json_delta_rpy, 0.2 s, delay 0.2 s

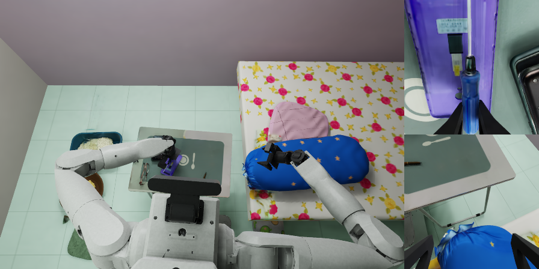R 450 -346 181, 25 66 -70, 94 -35 0, 80. L 461 147 35, 0 0 -100, 38 93 0, 15. Camera 34 -45 1362, 40 2 -92, 7 -100 1

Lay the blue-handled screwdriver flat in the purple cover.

{"left": {"position": {"x": -0.1, "y": 0.2, "z": -2.2}, "grip": 0.00}}
